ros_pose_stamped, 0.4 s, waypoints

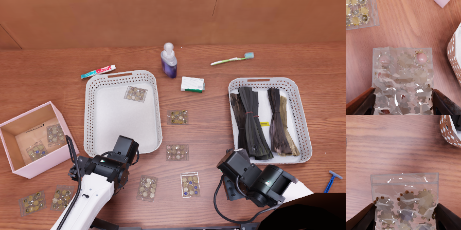R 147 -138 101, 23 2 -97, 20 -98 3, 52. L 174 274 96, 18 44 -88, 95 -32 3, 52. Camera 6 58 896, 42 -1 -91, -3 -100 0
right_pose: {position: {x: 0.1465, y: -0.1382, z: 0.1006}, orientation: {x: 0.988, y: 0.101, z: 0.116, w: 0.001}}
right_gripper: {position: 0.0520}
left_pose: {position: {x: 0.1742, y: 0.2737, z: 0.0962}, orientation: {x: -0.786, y: -0.568, z: -0.206, w: 0.130}}
left_gripper: {position: 0.0520}

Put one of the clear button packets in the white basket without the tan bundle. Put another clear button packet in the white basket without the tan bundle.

right_pose: {position: {x: 0.1497, y: -0.1342, z: 0.1082}, orientation: {x: 0.986, y: 0.104, z: 0.126, w: -0.011}}
right_gripper: {position: 0.0111}
left_pose: {position: {x: 0.1767, y: 0.2719, z: 0.0993}, orientation: {x: -0.783, y: -0.573, z: -0.208, w: 0.124}}
left_gripper: {position: 0.0106}
